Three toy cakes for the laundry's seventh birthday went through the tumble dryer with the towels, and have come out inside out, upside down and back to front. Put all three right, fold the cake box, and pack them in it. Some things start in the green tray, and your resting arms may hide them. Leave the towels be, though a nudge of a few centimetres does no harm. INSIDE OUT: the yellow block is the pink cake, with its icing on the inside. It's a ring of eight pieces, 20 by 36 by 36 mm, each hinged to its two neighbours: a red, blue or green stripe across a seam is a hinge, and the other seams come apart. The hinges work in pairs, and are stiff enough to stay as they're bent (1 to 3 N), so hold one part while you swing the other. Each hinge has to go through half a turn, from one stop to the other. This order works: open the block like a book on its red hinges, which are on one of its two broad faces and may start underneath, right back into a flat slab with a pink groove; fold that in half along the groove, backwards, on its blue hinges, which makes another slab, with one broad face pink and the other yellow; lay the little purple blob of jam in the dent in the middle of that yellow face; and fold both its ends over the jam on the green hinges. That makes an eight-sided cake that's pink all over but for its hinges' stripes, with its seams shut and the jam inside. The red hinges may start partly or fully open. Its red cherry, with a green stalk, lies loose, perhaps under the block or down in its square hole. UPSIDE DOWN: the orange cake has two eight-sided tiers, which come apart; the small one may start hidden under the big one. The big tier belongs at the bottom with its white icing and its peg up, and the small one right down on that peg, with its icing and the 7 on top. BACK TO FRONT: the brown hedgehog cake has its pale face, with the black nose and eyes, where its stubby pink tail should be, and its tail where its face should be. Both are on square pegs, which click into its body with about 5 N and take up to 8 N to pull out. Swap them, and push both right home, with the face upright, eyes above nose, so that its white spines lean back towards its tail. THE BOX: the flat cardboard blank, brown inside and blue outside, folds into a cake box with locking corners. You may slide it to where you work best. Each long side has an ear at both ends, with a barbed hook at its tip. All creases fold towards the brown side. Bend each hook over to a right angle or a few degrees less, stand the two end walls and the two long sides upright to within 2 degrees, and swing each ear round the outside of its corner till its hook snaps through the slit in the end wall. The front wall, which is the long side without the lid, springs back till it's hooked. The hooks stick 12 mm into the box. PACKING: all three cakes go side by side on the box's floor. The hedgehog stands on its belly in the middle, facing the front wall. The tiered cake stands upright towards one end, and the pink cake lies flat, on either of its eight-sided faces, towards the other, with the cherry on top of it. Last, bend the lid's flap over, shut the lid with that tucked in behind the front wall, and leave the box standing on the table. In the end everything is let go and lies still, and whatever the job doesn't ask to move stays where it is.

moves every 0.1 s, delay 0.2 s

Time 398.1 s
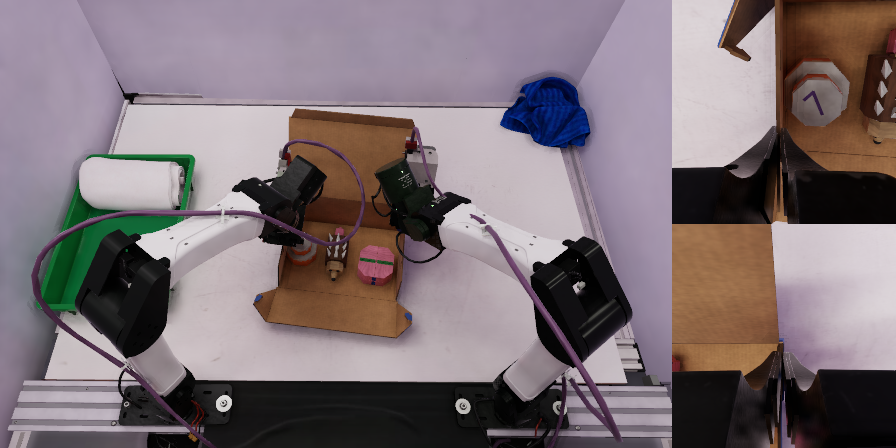C559 R538711388510565575599499488005 L476716373498587550598511486002

R499500497
R499500497
R499500497
R499500497
R499500497
R499500497
R499500497
R499500498 L499501500500498499540
R499500498 L499501500500498500540
R499500498 L499500500500498500540
L500492503502499499525
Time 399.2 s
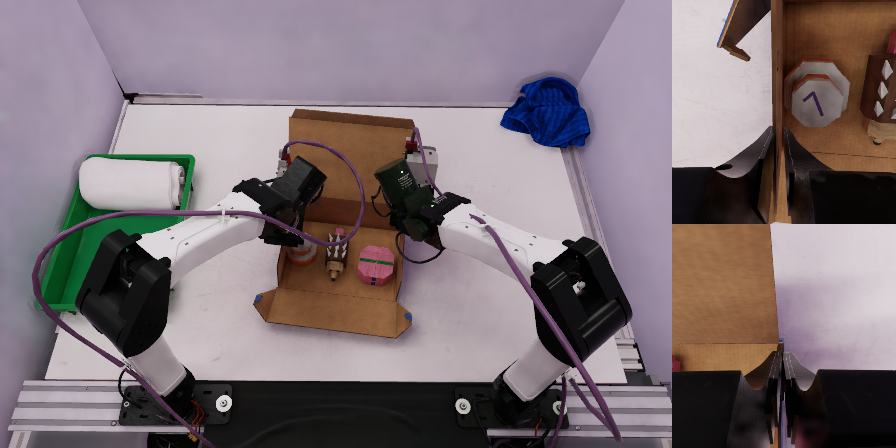C559 R538711387510565575599499488005 L475718372497588548598511487039

L501488503503500498521
L502487504503500498513
L502488504503500498500
L501487504503500498500
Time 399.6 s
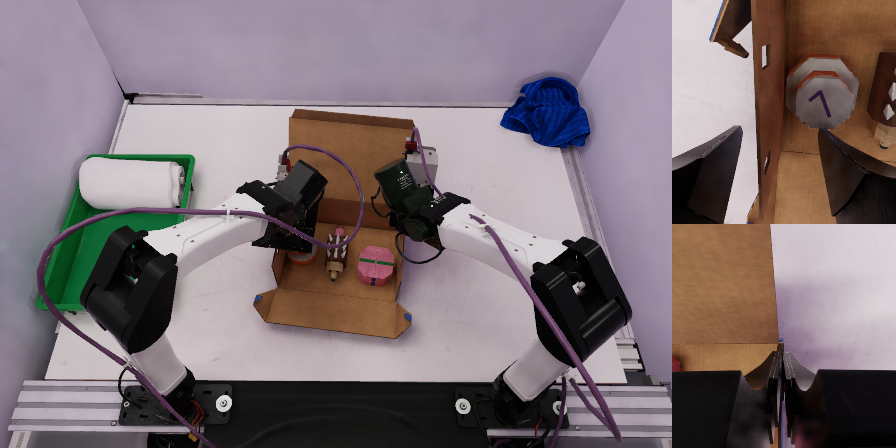C559 R538711387510565575599499488005 L475719372496588547599512488063

L501487504503501499500
L501487504503501499500
L501487504503501499500
L502473504503501499500
L503458504503501499500
L504444504503501499500
L505434505504501498500
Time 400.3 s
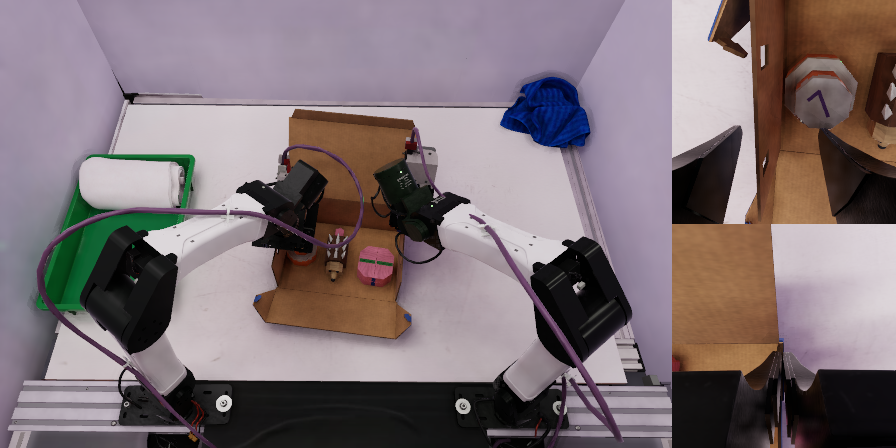C559 R538711387510565575599498488005 L475719372495588546599511488063

L499442512509501496500
L491452518514501495500
L485463527520502494500
L484466534524502492500
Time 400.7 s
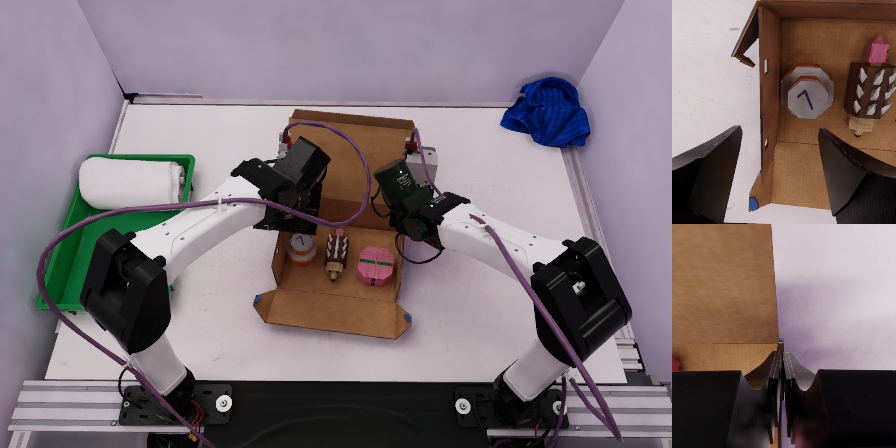C559 R538711387510566575599498488005 L477706375498587550599509488063

L488470532523503493500
L497477530520503494500
L504482527517504495500
L506485523514503496500
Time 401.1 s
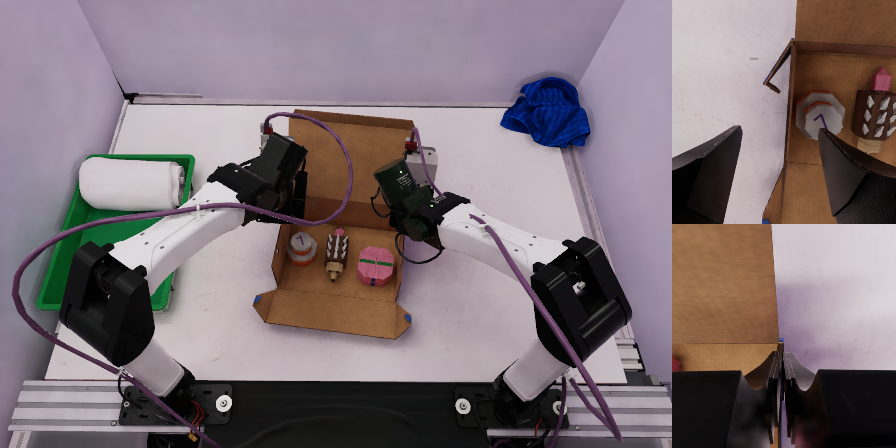C559 R538711387510566575599498488005 L472704382502579561599505490063

L505486520512503497500
L504486518511502497500
L503489516510502498500
L502492514508502498500
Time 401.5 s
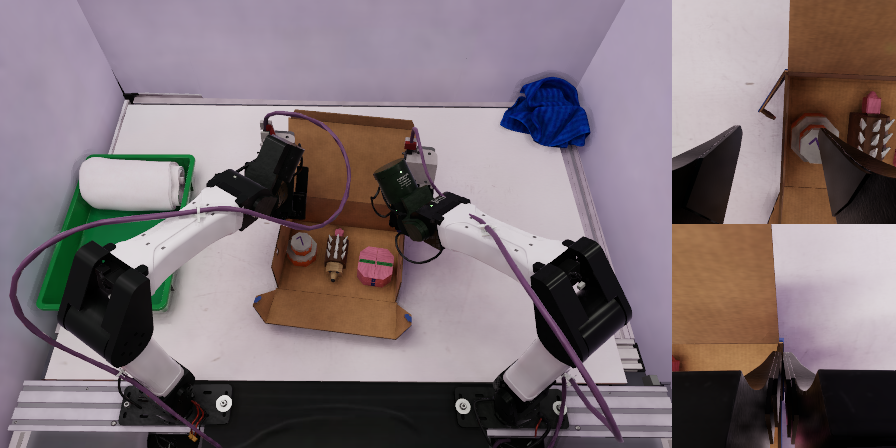C559 R538711387510566575599498488005 L474704387506573568599502489063

L502492514508501499500
L502492514507501499500
L501492512506501500500
L500491509505501500500
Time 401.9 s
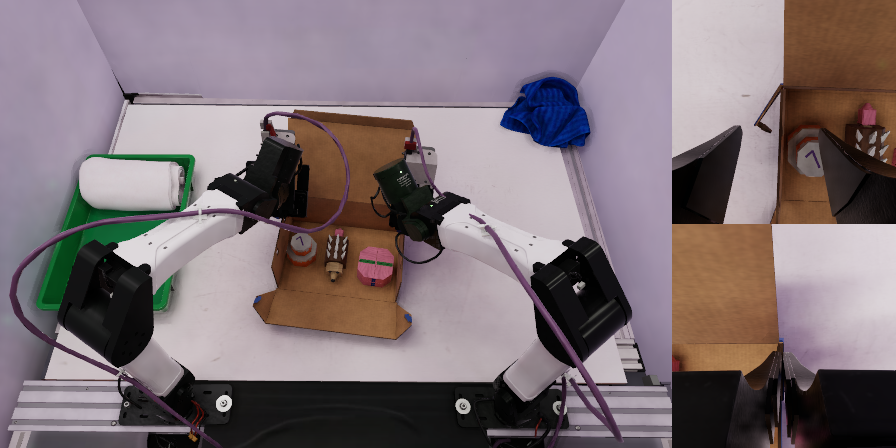C559 R538711387510566575599498488005 L475705389508570571599500489063

L499490507505501500500
L498489506504501500500
L498489506504501501500
L498489506504501501500
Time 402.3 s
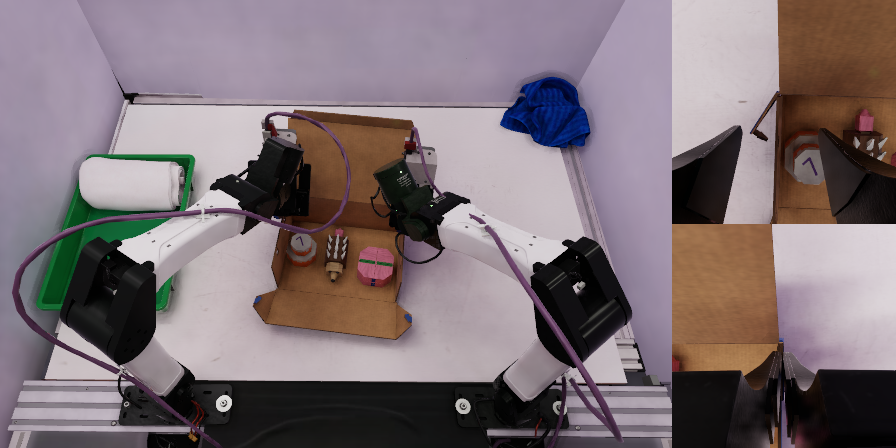C559 R538711387510566575599498488005 L476706390508570571599500489063

L498489505504501501500
L498489505504501501500
L498489505504501501500
L498489505504501501500
L498489505504501501500
L498489505504501500500
L498490504503500500500
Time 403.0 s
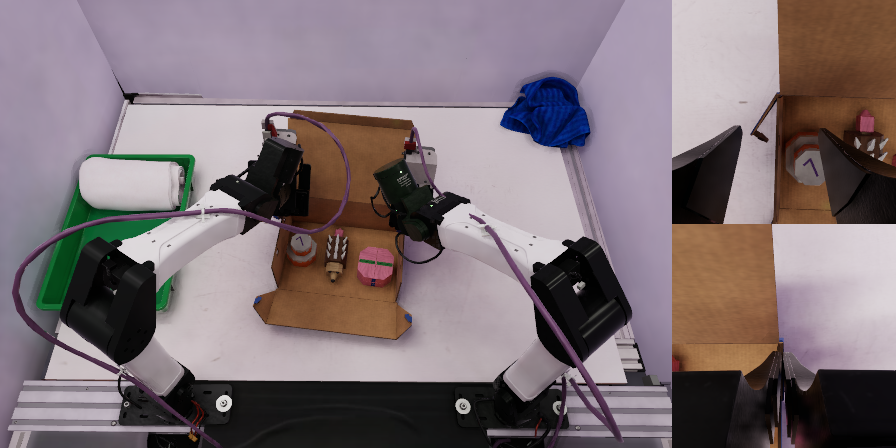C559 R538711387510566575599498489005 L476706390508569572599501488063

L498491503
L499491502
L500491502
L500491502
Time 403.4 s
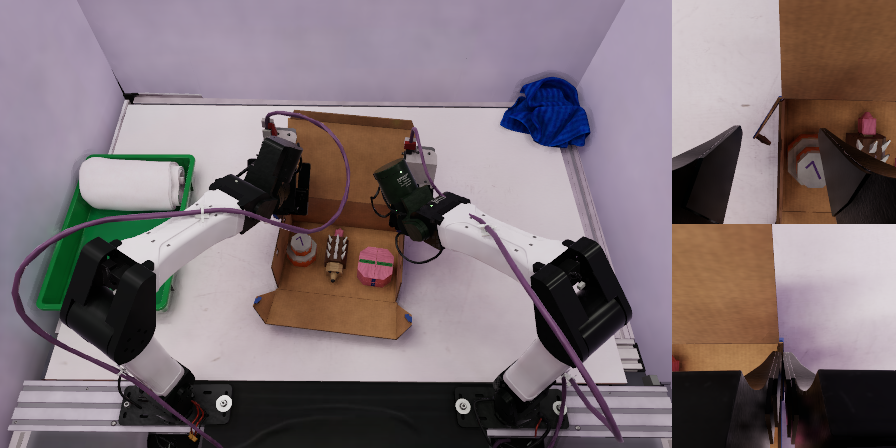C559 R538711387510566575599498489005 L475705391508569572599501488063

L500491502
L500491502
L500491502
L500491502
L500491502
L500491502
L500491502
L500492502
L500492502
L500492502
L500492502
L500492502
L500493501
L499495500
L499498499
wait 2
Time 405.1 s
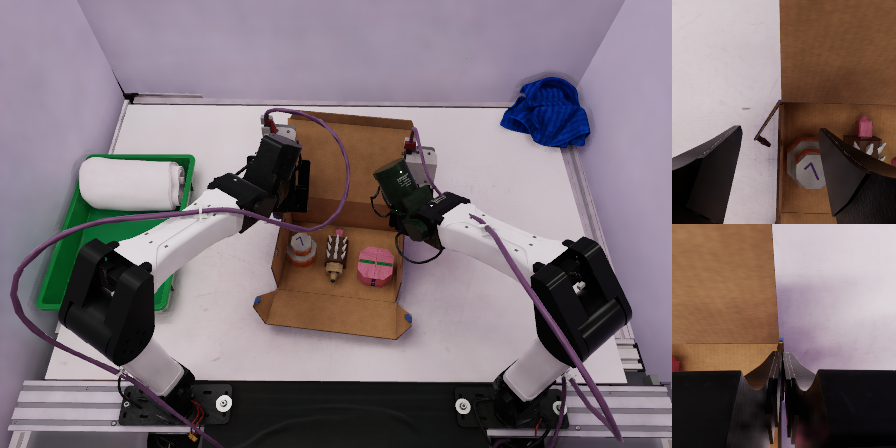C559 R538711387510566575599498489005 L475703392508567574599501488063

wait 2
L499501499500500500530
L499501499500500500530
L500501500500500500522
L500501500
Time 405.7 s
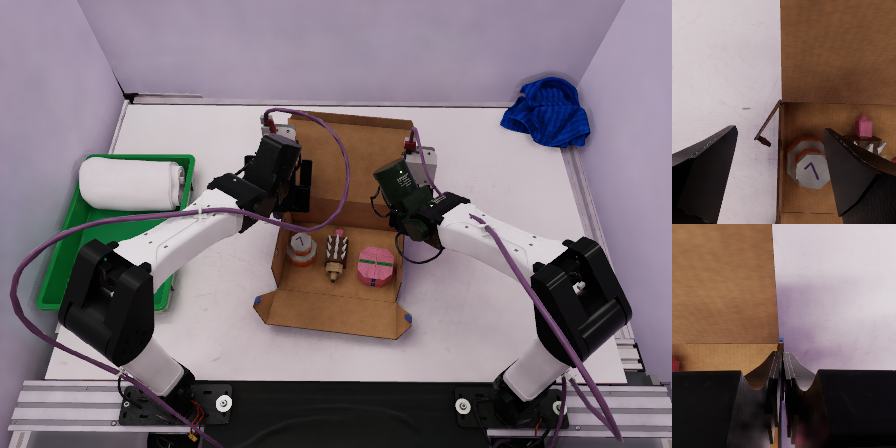C559 R538711387510566575599498489005 L475703392508567574599501488092

L499502499
L500502500
L500502500
L500502499
L500502500
L499509502
L498515503
L498515503
L498520504
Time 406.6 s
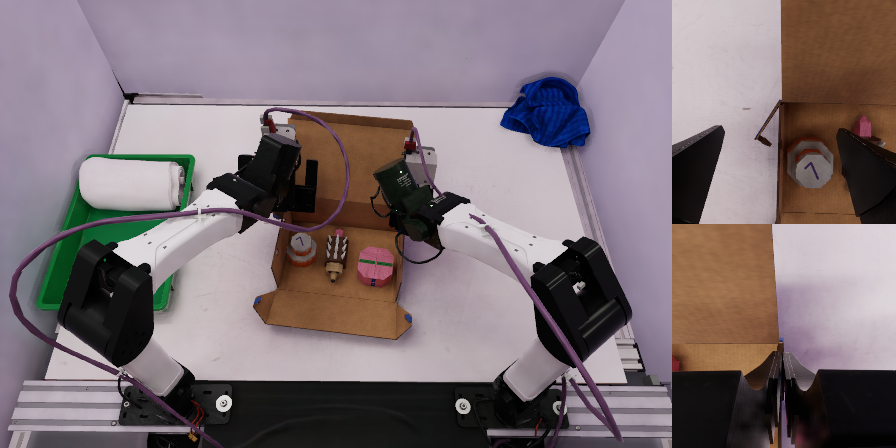C559 R538711387510566575599498489005 L475703392508567574599501488093

L498526502
L498529501497501501500
L499530500496501501500
L500531501496501501500
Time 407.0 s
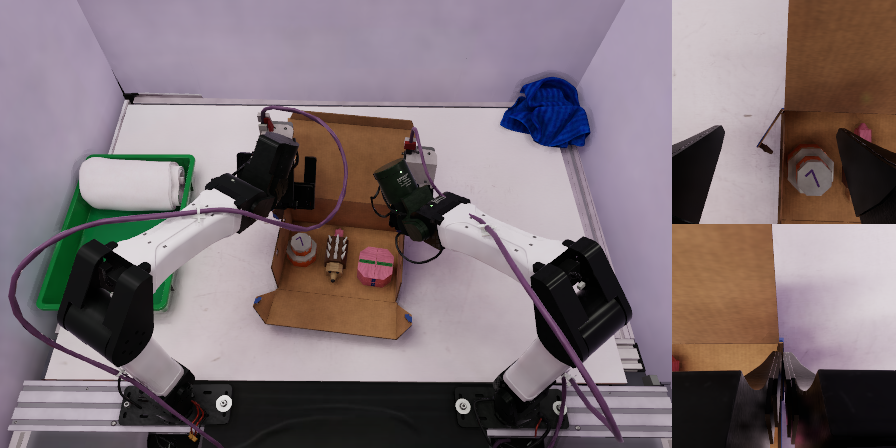C559 R538711387510566575599498489005 L475703394509565576599500489093

L501533501496501501500
L501536500495501502500
L501534499495501502500
L501530498495502502500
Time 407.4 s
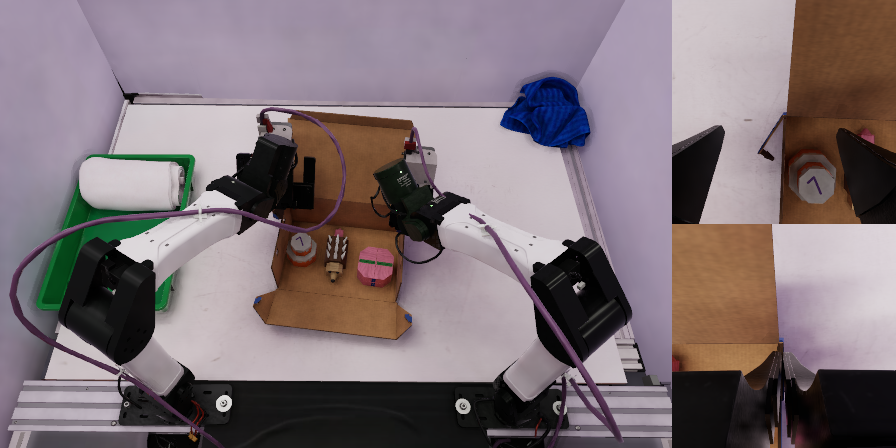C559 R538711387510566575599498489005 L475704395508564576599500489093

L500527497496501501500
L500526496496501501500
L500526496495501501500
L500525496495501502500
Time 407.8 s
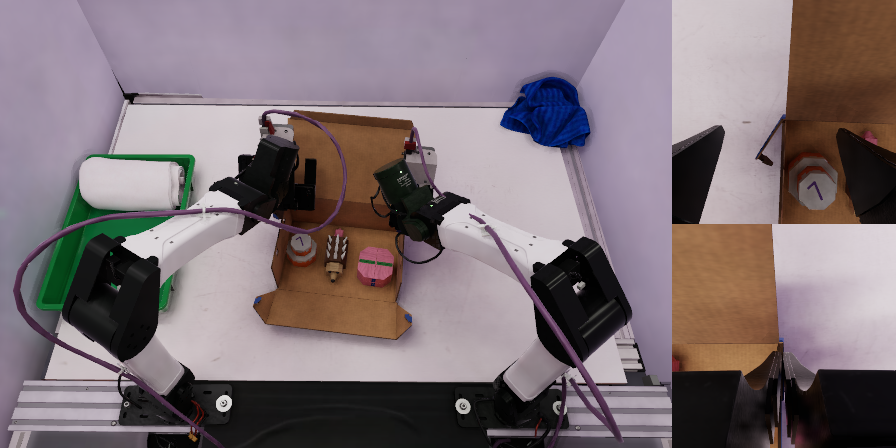C559 R538711387510566575599498489005 L475706395508564576599500489093

L500524496495501502500
L500524496495501501500
L500524496495501501500
L500524496495501501500
L500524496495501502500
L500524496495501501500
L500522496496501501500
L500519496496501501500
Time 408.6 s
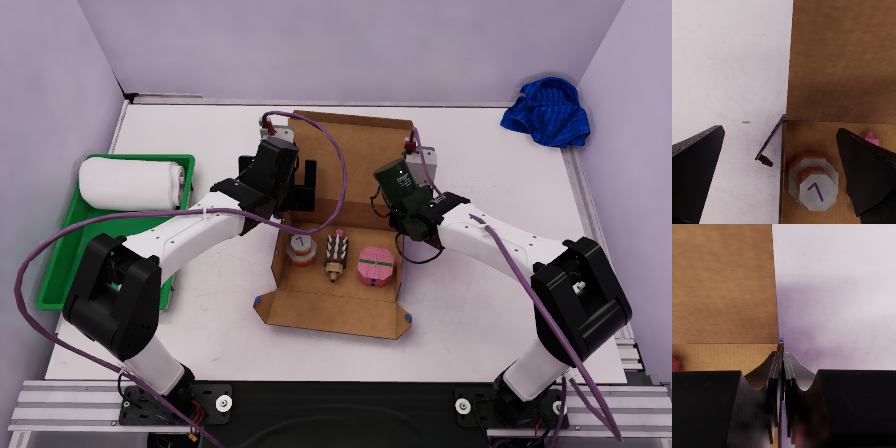C559 R538711387510566575599498489005 L475707395508564576599500489093

L500517497497501501500
L501516497497501501500
L501516497497501501500
L500516497497501501500
L501516497497501501500
L500516497497501501500
L501516497497501501500
L500516497497501501500
L500516497497501501500
L500516497497501501500
L500516497497501501500
L500516497496501501500
L500515497497501501500
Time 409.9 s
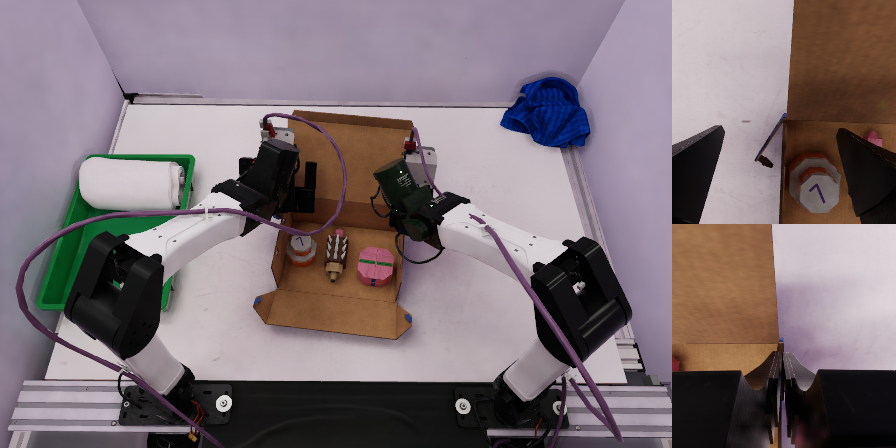C559 R538711387510566575599498489005 L475708395508565576599501489093

L501511497
L501506498
L502504499
L502503499
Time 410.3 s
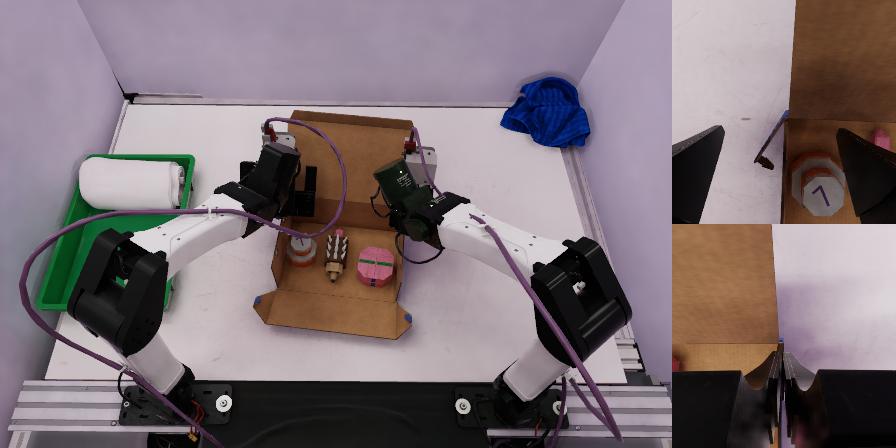C559 R538711387510566575599498489005 L474711395507566574599502489093

L502503499
L502503499499501499460
L501503499499501500460
L502504499499501500460
L502503499499501500460
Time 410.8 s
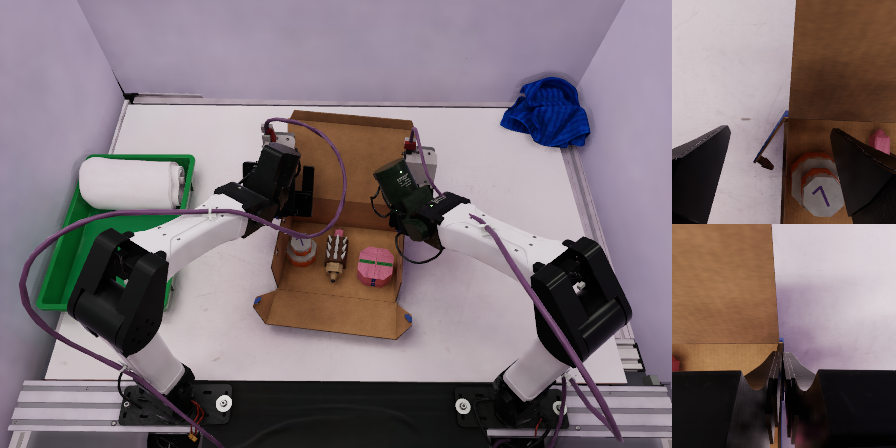C559 R538711387510566575599498489005 L474711395507566574599502489069

L502503499499501499460
L502503499499501499464
L502504498498501499484
L500504498499500500491
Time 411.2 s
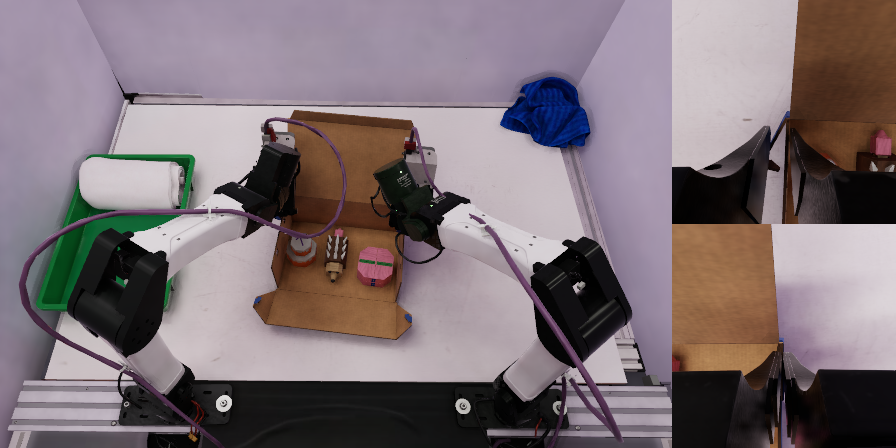C559 R537711387509566575599499489005 L474711395508566575599501489013

L497504499
L497504499
L497504499
L497504499
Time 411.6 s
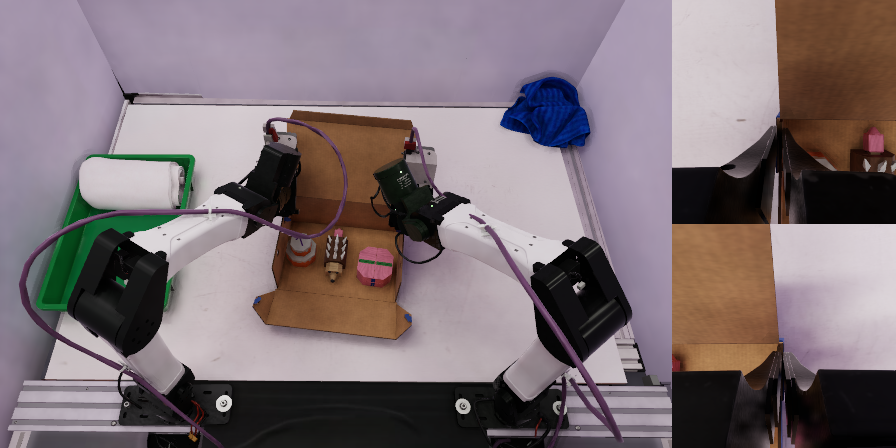C559 R537711387509566575599499489005 L476711395510566574599500487005

L497504499
L497504499
L497504499
L497504499
L497504499
L497504499
L497504499
L497504499
L497503499
L497504499
L497504499
L497504499
R501500500500500499540 L497503499
R501500500500500499540 L497503499
R500500500500500500539 L497503499
R499498502501500501508 L497504499
R499498502 L497504499
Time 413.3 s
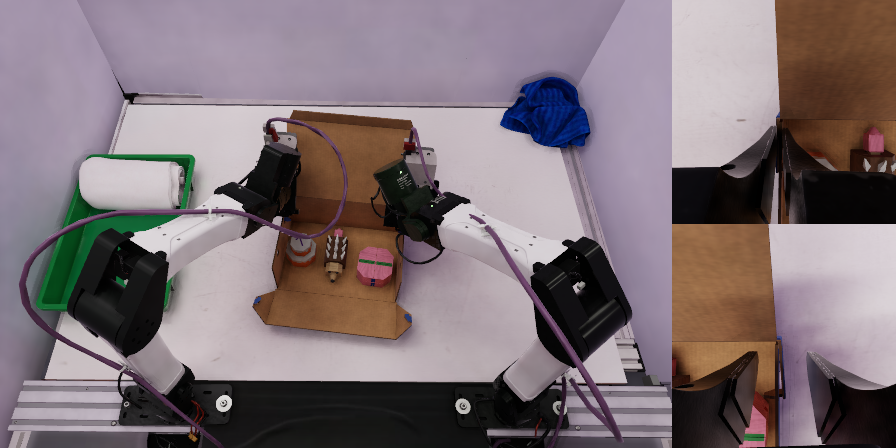C559 R538712386510566574599497489043 L476711395510566574599500487005

R498498502 L497503499
R498498502 L497504499
R498497503 L497504499
R498497503 L497504499
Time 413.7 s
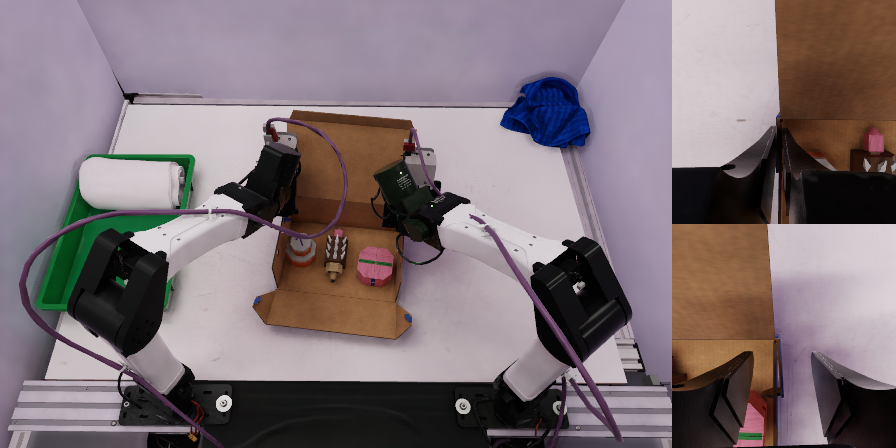C559 R538712386510567574599497490049 L476711395510566574599500487005

R498497503 L497504499
R498482503 L497503499
R497467503 L497503499
R495456498503497500500 L497503499
R491445495505493499500 L497504499
R489456485507486495500 L497504499
R489471477506481491500 L497503499
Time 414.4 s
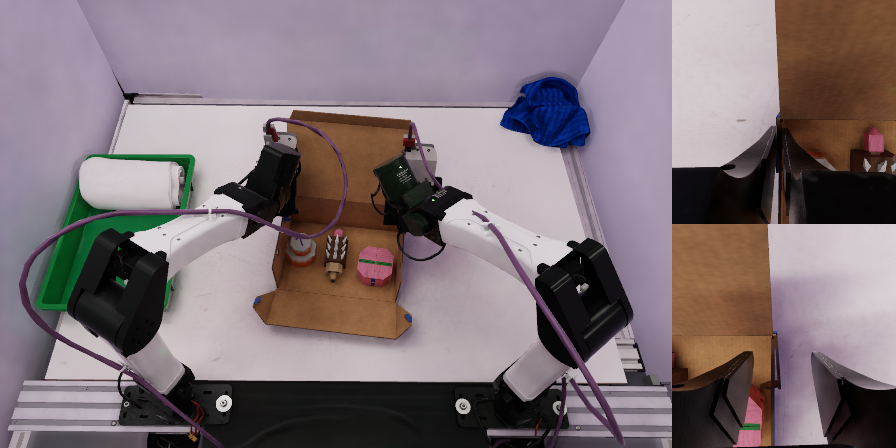C559 R538705385509567574600495492049 L476711395510566574599500487005

R490485474506478488500 L497504499
R492496473506478486500 L497503499
R491498475507477485500 L497504499
R488494478509477487500 L497504499
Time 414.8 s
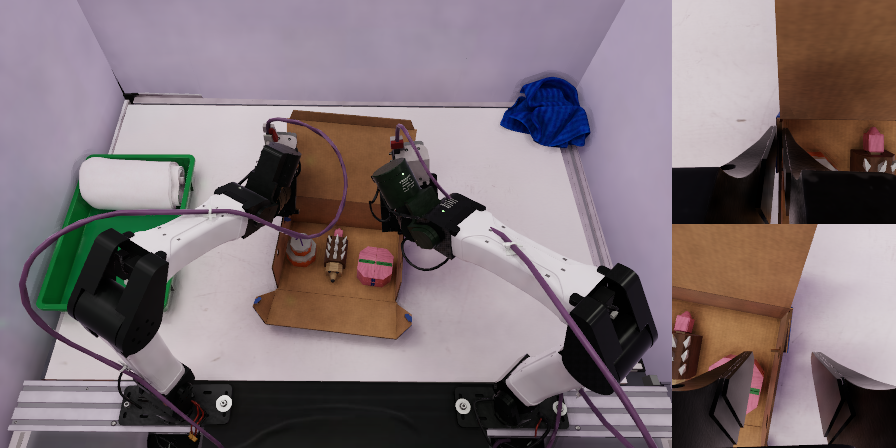C559 R534699377500564577599487510049 L476711395510566574599500487005

R486490479510477488500 L497504499
R486489480510477489500 L497504499
R486490480510477489500 L497503499
R486491479509477489500 L497504499
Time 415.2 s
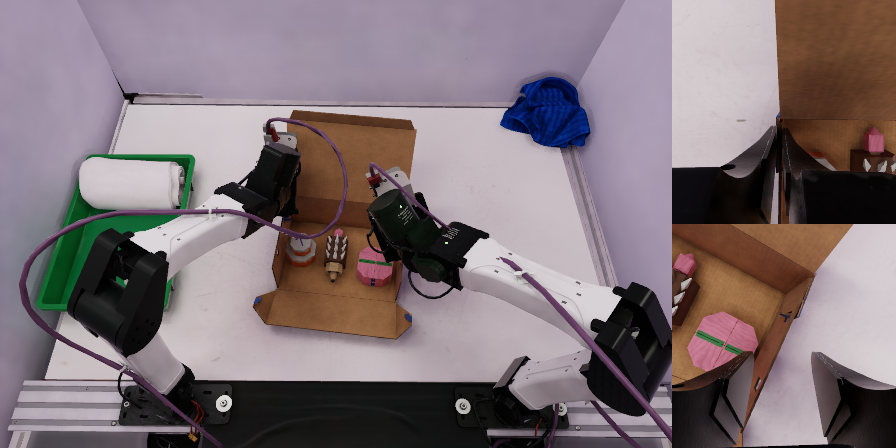C559 R532701367490563577590472534049 L476711395510566574599500487005

R486492478509477489500 L497504498
R485492478509477489500 L497503498
R486493477509477489500 L497503499
R486494477508477489500 L497503498
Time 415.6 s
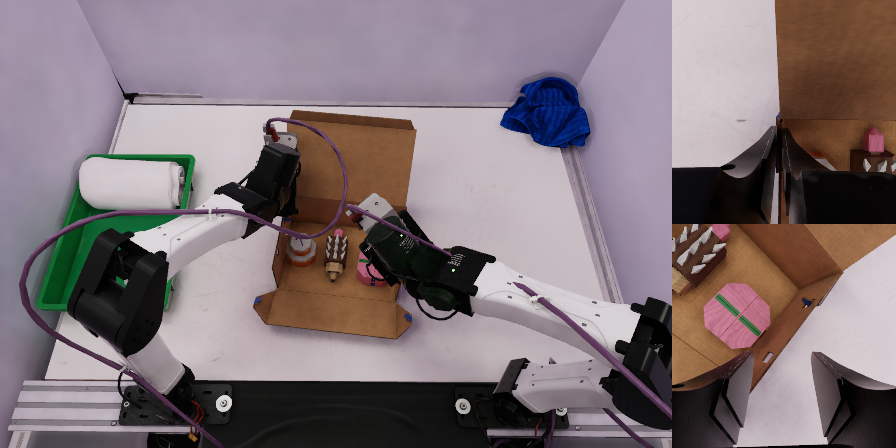C559 R528700358479561576574459554049 L476711395510566574599500487005

R486495477508477489500 L497504498
R487495476508478489500 L497504499
R488497474507477488500 L497504498
R488498473507477488500 L497503499
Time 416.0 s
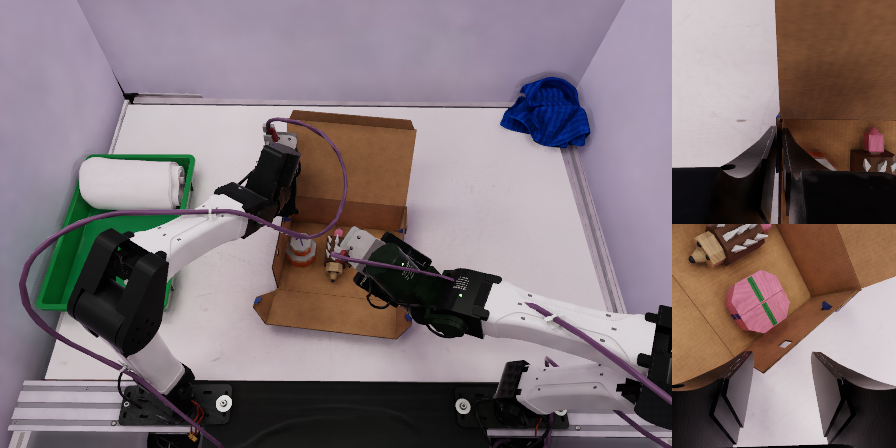C559 R525699349467560573552447567049 L476711395510566574599500487005

R490503471506478487500 L497504498
R490507468506478487500 L497503498
R493517467505482488500 L497504498
R495524468504486491500 L497503499
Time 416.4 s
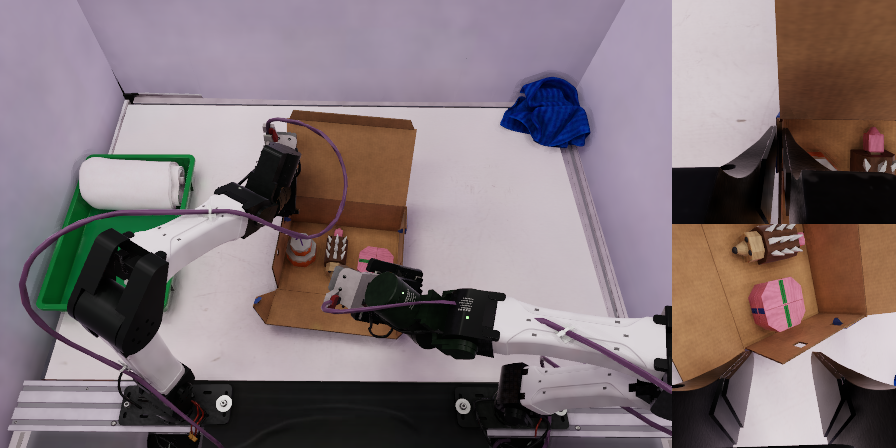C559 R521699340457561567527438574049 L475711395510566574599500487005

R498527472504491493500 L497504498
R498518483503496497500 L497504498
R496514489 L497504498
R495513492501503504500 L497503498
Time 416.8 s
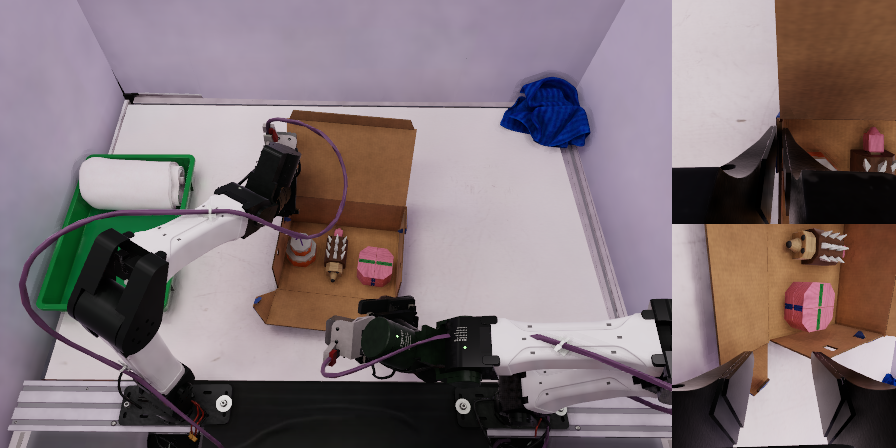C559 R520707328453565560504434575049 L475711395510566574599500487005

R494515491501504505500 L497503498
R494514491500503505500 L497504498
R493510493500504506500 L497504498
R493507495500505507500 L497503498
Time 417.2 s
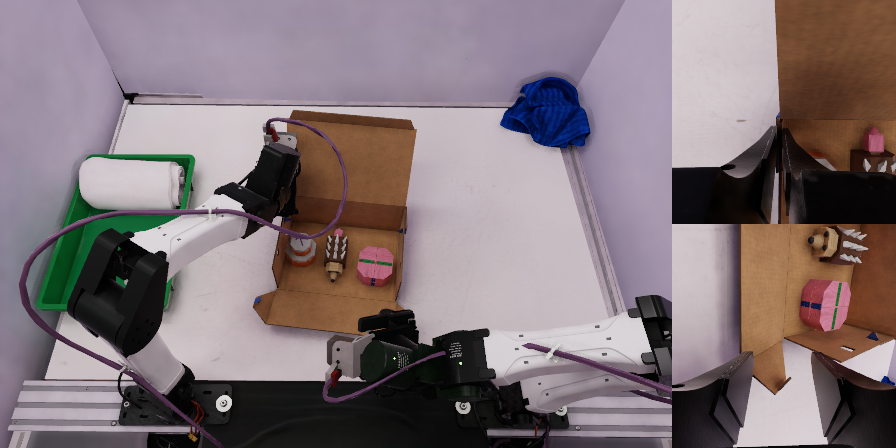C559 R520713325454565560499432574049 L475711395510566574599500487005

R492506496500505507500 L497504498
R493506496499504506500 L497504498
R493506496499504506500 L497503498
R494506496499504506500 L497504498
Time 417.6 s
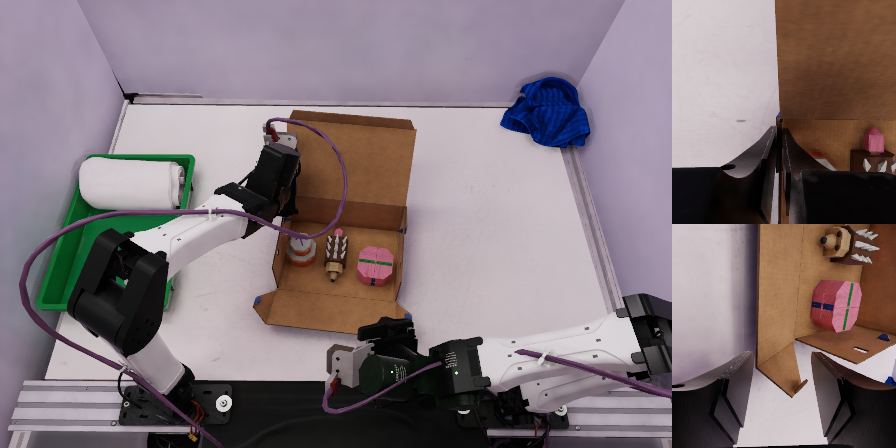C559 R520716323453565560500432573049 L475711395510566574599500487005

R494505497500504506500 L497503498
R494503498500503505500 L497504498
R494500500500503505500 L497503498
R493498500500503505500 L497504498
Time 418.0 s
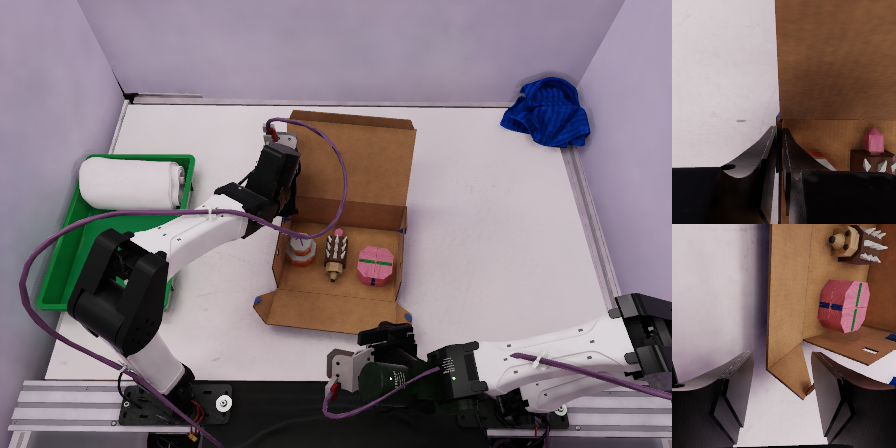C559 R520718321453565560501432574049 L475711395510566575599500487005

R494498501500503505500 L497503498
R494499501500503505500 L497503498
R494499500499503505500 L497503498
R494499500499503505500 L497504498
R495499500499503504500 L497504498
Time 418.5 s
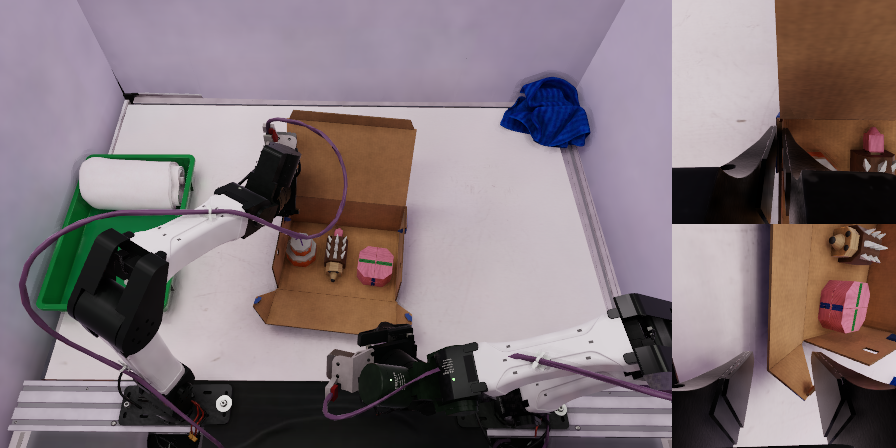C559 R520718321453564560501432574049 L475711395510566575599500487005

R495499501500503504500 L497504498
R495499500500503504500 L497503498
R495499500500503504500 L498503498
R495499500499503504500 L497503498
R495499501499503504500 L497504498
R494507499499503504495 L497504498
R493515497499502504495 L497503498
R493520498499502504500 L497504498
R492520500500502505500 L497504498
R490511506499503507500 L498503498
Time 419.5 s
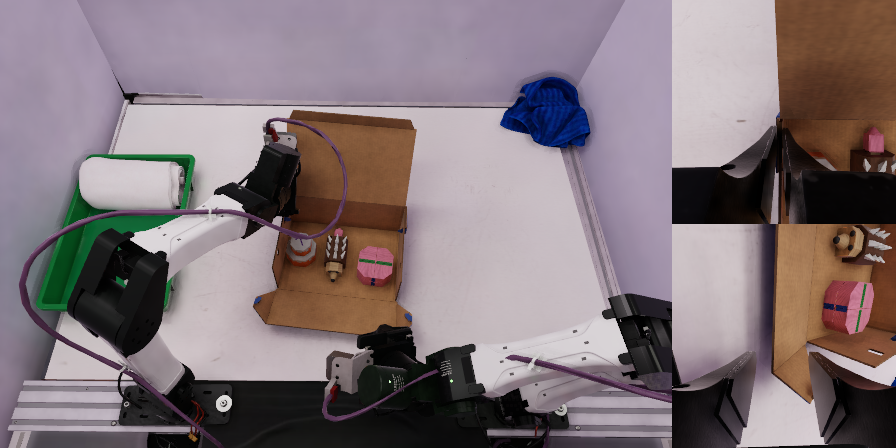C559 R520721321454565560501432574045 L475711395510566575599500487005

R489505510499503508500 L497503498
R490500511499502507500 L497503498
R491501511499501506500 L497503498
R491502508499500505500 L498504498
